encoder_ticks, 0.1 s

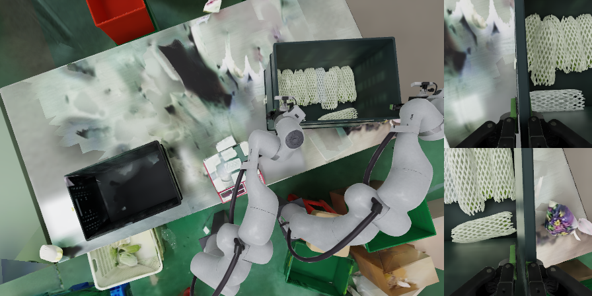R joints -52 25 -9 -81 15 120 -45, 421 -884 324, 27 -13 -95, -34 -94 3, 13. L joints -55 37 13 -71 3 137 -28, 622 -325 317, 47 -23 -85, -34 -94 7, 12. Camera 493 22 1355, 6 -2 -100, -37 -93 -1
1457,2334,1948,1123,2217,3412,1540,13,1421,2468,2201,1240,2079,3602,1733,12

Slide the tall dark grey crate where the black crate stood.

1440,2347,1958,1114,2247,3426,1501,0,1385,2406,2208,1150,2095,3587,1696,0
